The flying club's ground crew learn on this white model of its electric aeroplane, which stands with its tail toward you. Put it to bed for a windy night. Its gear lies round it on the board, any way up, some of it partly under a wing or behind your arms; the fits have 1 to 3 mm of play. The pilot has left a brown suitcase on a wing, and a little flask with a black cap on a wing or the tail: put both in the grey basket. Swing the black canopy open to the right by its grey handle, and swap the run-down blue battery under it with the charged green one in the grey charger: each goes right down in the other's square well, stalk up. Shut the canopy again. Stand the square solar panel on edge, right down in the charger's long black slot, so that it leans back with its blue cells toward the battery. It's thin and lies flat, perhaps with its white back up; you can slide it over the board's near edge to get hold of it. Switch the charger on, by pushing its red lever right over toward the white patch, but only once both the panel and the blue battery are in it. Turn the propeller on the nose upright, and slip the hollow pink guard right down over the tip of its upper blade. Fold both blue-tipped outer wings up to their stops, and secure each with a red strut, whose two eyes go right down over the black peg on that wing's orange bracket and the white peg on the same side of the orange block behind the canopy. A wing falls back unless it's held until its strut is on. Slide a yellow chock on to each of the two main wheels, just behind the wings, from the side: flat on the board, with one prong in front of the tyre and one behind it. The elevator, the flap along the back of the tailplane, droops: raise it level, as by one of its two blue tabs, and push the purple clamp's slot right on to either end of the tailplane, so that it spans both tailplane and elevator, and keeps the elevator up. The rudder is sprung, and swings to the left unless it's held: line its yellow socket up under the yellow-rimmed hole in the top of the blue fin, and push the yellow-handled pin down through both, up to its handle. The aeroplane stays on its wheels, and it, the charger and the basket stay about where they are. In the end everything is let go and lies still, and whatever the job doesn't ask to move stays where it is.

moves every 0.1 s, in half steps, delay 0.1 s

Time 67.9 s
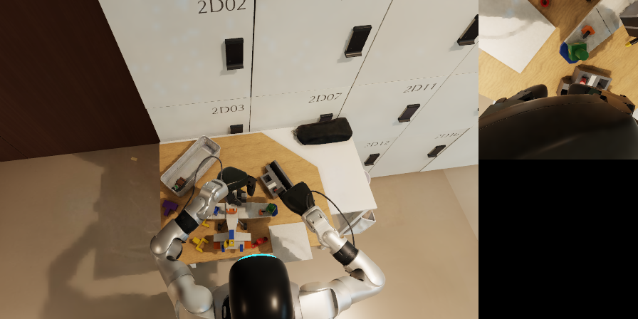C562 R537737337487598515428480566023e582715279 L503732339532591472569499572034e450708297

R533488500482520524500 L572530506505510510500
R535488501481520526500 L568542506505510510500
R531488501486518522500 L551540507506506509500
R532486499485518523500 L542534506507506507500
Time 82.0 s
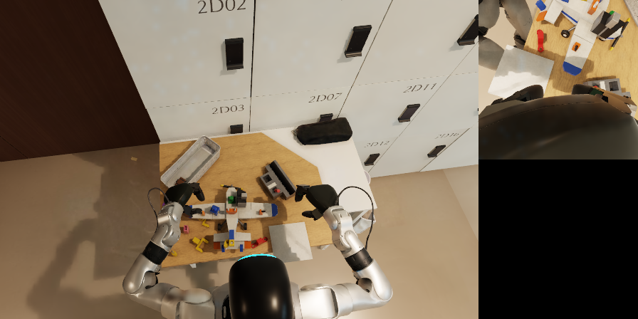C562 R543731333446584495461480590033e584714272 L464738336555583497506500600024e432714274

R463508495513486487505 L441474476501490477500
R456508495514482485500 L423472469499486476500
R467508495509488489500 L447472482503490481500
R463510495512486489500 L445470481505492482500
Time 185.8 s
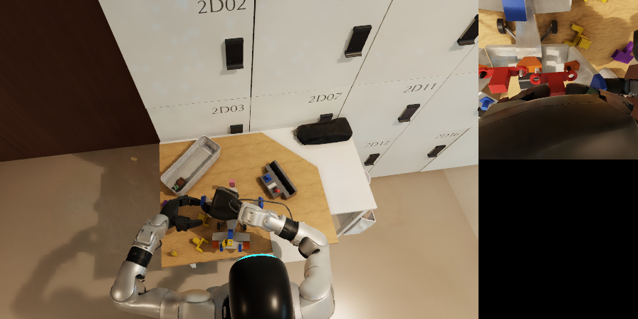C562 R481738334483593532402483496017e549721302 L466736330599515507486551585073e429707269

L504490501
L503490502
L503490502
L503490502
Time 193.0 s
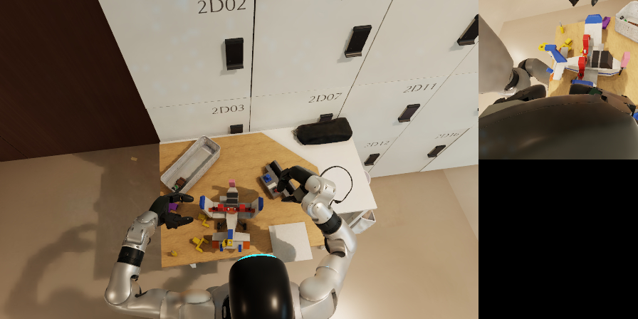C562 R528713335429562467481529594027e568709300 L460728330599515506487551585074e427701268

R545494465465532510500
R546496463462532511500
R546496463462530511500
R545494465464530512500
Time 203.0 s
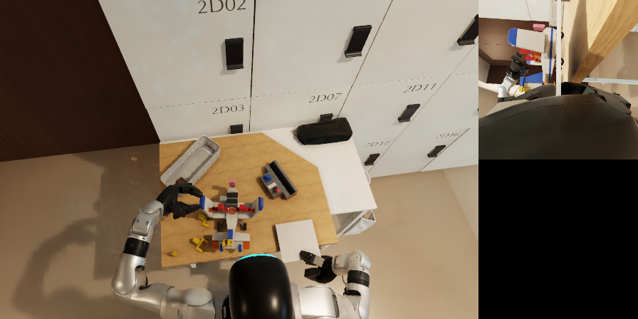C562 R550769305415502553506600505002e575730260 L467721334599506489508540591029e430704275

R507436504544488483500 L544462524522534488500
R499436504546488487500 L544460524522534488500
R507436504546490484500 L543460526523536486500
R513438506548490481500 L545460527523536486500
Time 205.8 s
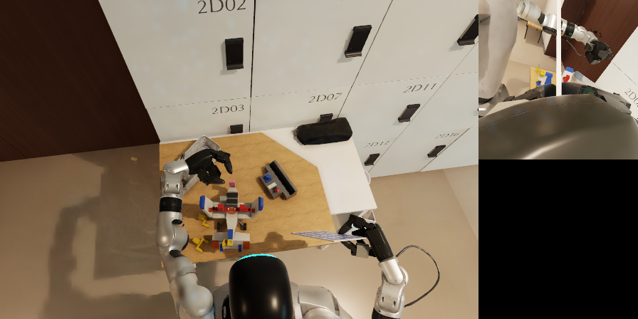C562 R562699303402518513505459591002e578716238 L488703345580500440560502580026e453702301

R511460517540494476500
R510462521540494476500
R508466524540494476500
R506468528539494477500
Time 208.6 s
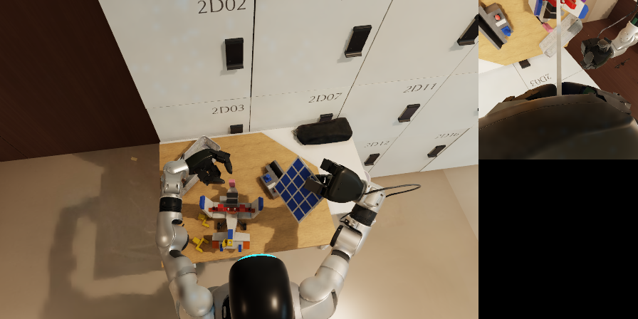C562 R542685333432559543427442464002e569707300 L488703345580500440560502580026e453702301

R496496499
R497496498
hold
R498496499
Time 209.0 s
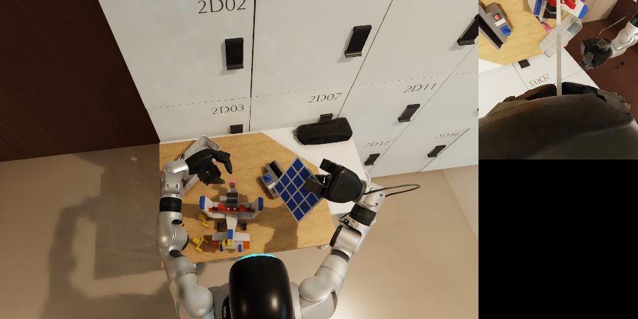C562 R541685333431559543427442464002e569708300 L488703345580500440560502580026e453702301

hold
hold
R478508497510492495500
R458518494522486488500
R441530492533482483500
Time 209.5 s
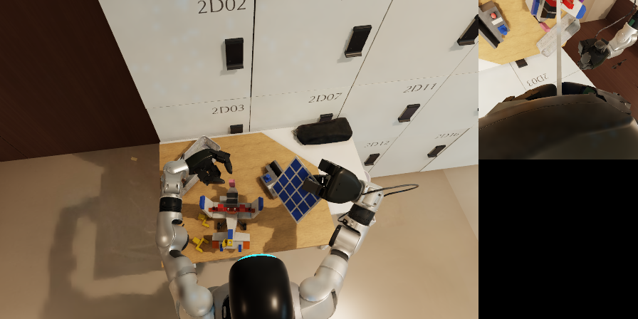C562 R539684332429557542429442459002e569708300 L488703345580500440560502580026e453702301

R440542497535484475500e507512490
R436548499535484475500
R434544495534482477500
R434542495535482480500
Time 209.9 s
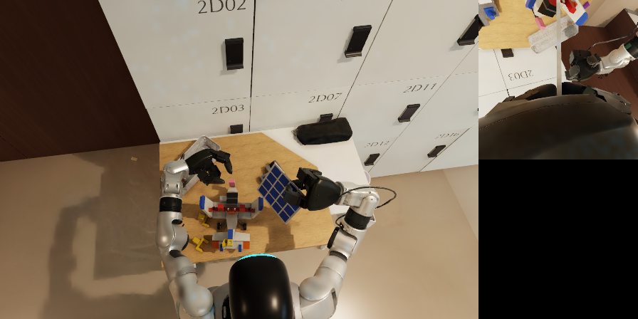C562 R527690330430555545431461440002e568711300 L488703345580500440560502580025e453702301

R440538497533484479500
R458528499523492484500e503506495
R466522502520494487500e517500489
R464520496518490490500
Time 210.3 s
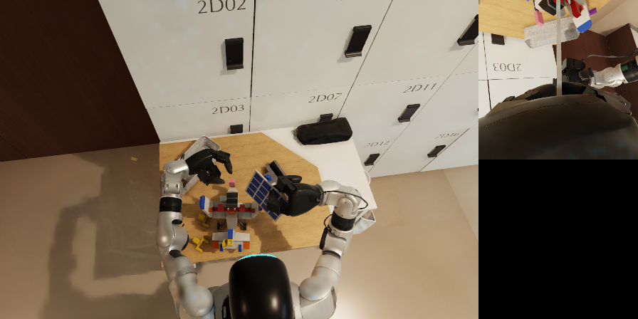C562 R518696330431554549433480428002e564714301 L488703345580500440560502580025e453702301

R461518494517488492500
R471518498514492493500
R483512501508496495500e514492493
R487510501508498495500e520488491
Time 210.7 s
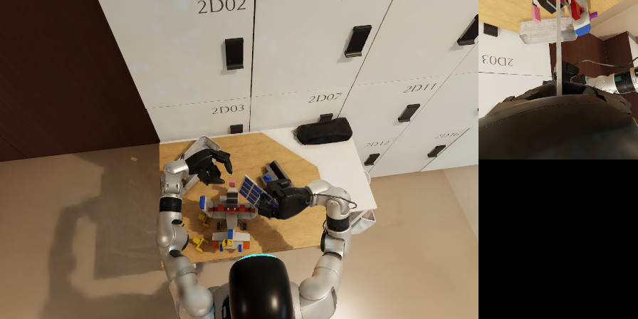C562 R512698329431553549438490422002e564714301 L488703345580500440560502580025e453702301

R487508498507496497500
R482510498506496499500
R486508500507496497500
R487508501507498497500e509490497
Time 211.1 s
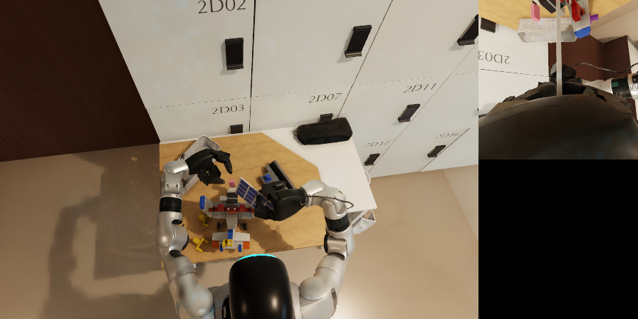C562 R510700328430552549440495420002e566712300 L488703345580500440560502580025e453702301

R487506501507498497500e514486497
R491502499
R493498500
R501496503
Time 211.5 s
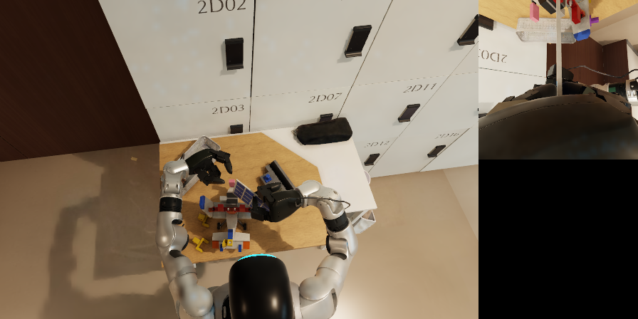C562 R508702328431552549441499419002e568711300 L488703345580500440560502580025e453702301

R502494504
R502494504
R502494504
R502494504
R503494502
R503496502
hold
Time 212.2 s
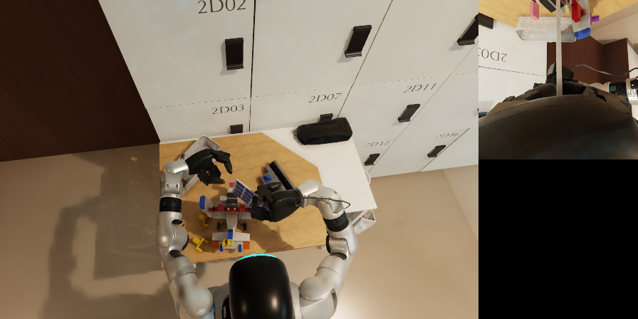C562 R508701328430552550441499419002e568711300 L488703345580500440560502580025e452702301

hold
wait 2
L510506492
L521514483499500497500
L531518475
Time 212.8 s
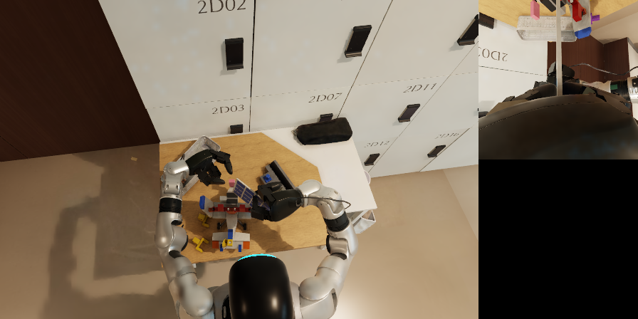C562 R508701328431552550441499419002e568711300 L488704344580500441559503580025e452703300

L535512475502504494500
L528504482502504497500
L520502487
L517504489
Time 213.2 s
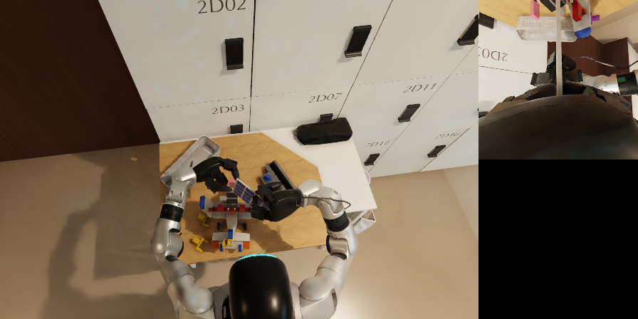C562 R508701328431552550441499419002e568711300 L493707340579498439561502579025e448707297

L514506490
L510502492
L510502492
L510504492
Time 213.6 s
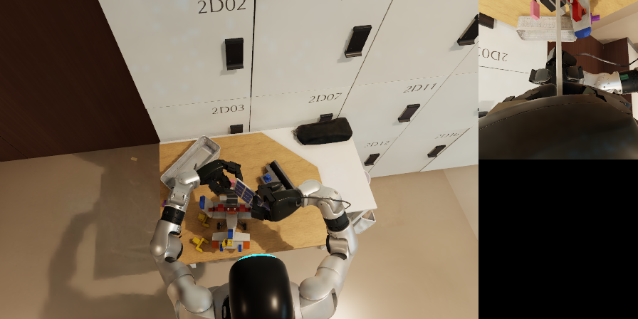C562 R508701328430552550441499419002e568711300 L495709339579498439561502579025e448709296

L513506492
L509502494
L504500498
hold
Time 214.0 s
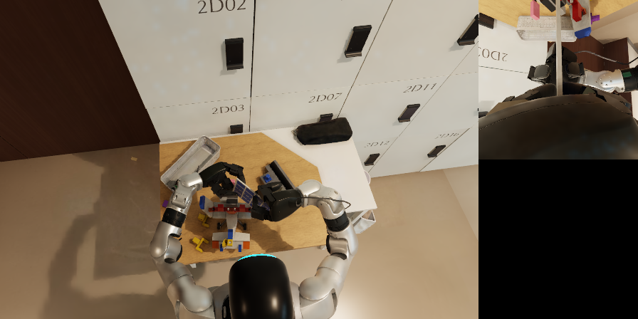C562 R508701328430552550441499419002e568711300 L497710337579498439561501579025e447710296

hold
hold
L500498500499500497476
L500498500499500497476
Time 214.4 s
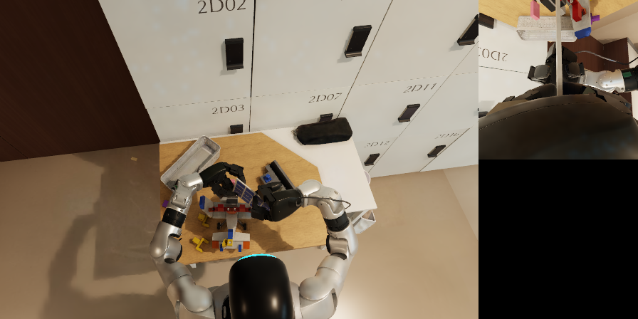C562 R508701328431552550441499419002e568711300 L497710337579498439561501579021e447710296

L500498500501500498485
hold
hold
hold
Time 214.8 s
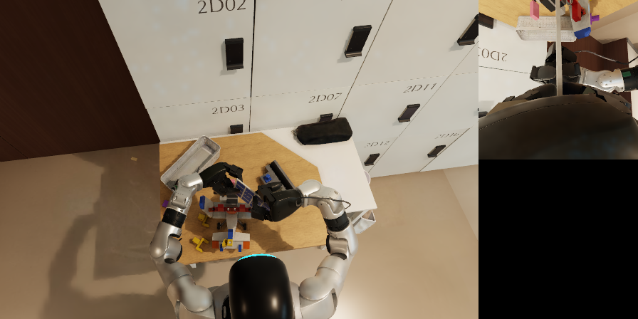C562 R508701328430551550441499419002e568711300 L497710337579498439561501579002e447710295

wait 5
R500502500500500500522
R500502500500500500522
R500502500500500500518
R500500500500500500512
R498500499500500500509
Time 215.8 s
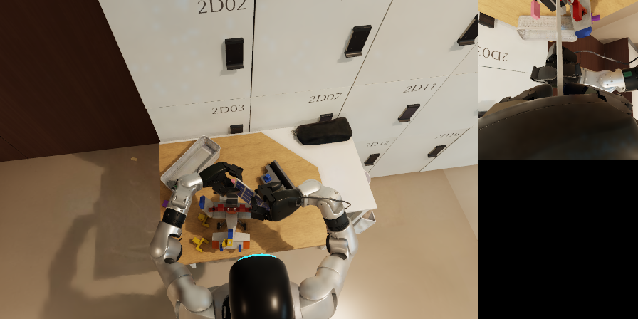C562 R508701328431551550441499419012e568711300 L497710337579498439561500579002e447710295

R498500499500500500507
R500500500500500500506
R498500499500498500505
R498500499500498500505
R510478492500498500505
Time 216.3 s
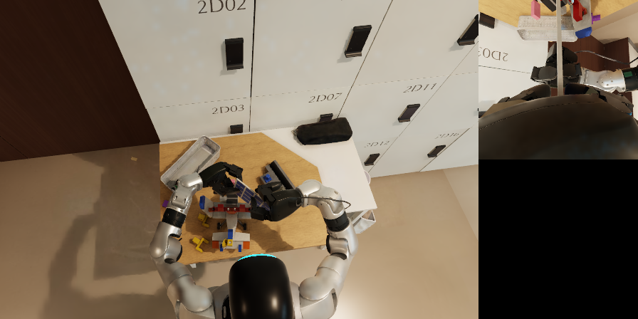C562 R508701328431551550441499419015e568710300 L497710337579498439561500580002e447710295

R520454484500500500505
R530432476499500502505
R532424473498498503505
R523446479496498502505
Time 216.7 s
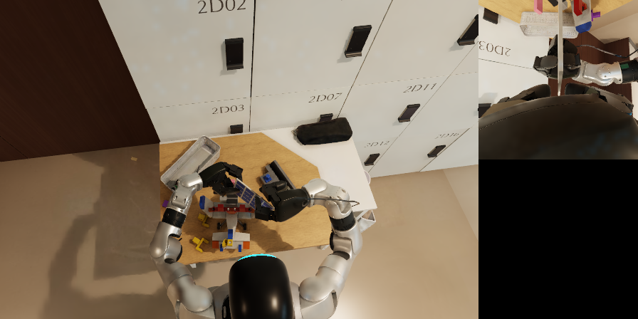C562 R511693326431551551440501420016e569706300 L497710337579498439561500579002e447710295

R517446492483500508505
R512438503469502511505
R512424510459502516505 L496502502511488498500
R511430512453502517505e495438504 L492504502522478495500
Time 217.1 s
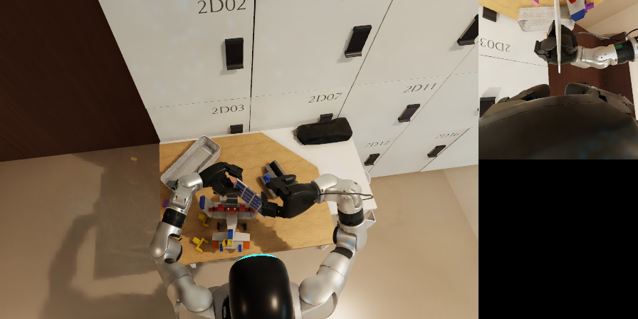C562 R514682325429553547440491421016e570699301 L497710337580498440560500580002e447711295

R512440515450502518505e498444499 L489500502532470492500
R511444517450502518505 L491494503537470491500
R508452517449502519505 L491494503537468491500
R510460518450502518500 L488494504537468491500
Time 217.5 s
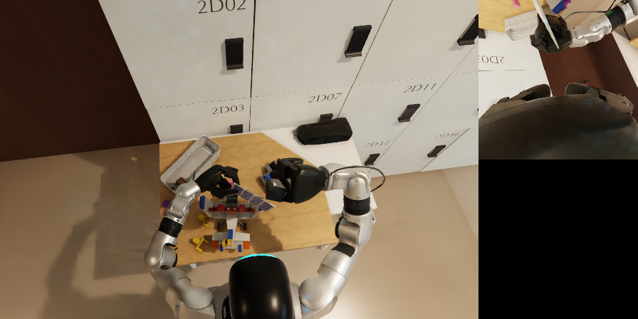C562 R516670327425556535440464428016e568689302 L496712338589503454546486588002e443715290

R511468517450502518500 L488494504537468491500
R509472515452502519500 L488494504539468492500
R509478515454502520500 L488494504538468493500
R509478515454504520500 L487496501538468493500
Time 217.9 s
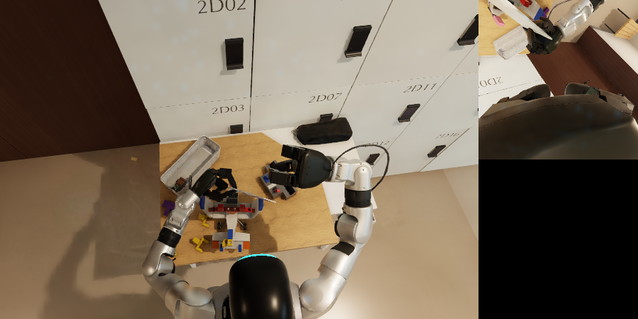C562 R517665330420557520443440443017e567685302 L494713338596505473528467590002e442720284

R509480515456504519500 L487496501538468493500
R509482515455502521500 L489496502538468493500
R507486514455502521500 L489496502536468492500
R509492515454502520500 L490498501536468492500
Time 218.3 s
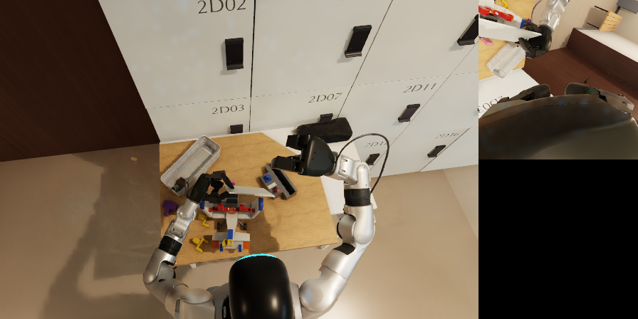C562 R519662334415552508449422464017e568685301 L492713339600505493508448585002e442724280

R509494515454504520500 L488500500536468492500
R507496514454502520500 L488500500538470493500
R507500514456504519500 L491502499525480497500
R507502514456502519500 L495502497513490499500
